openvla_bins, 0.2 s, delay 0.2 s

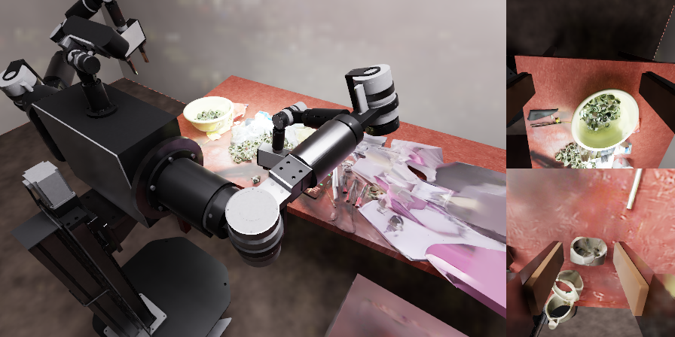R 88 51 1155, 1 71 71, 90 30 -31, 37. L -480 -440 1242, 9 56 82, 39 -78 49, 74. Camera 872, 0 -71 -70

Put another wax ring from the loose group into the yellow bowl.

128 128 128 128 128 128 0 128 128 128 128 128 128 253
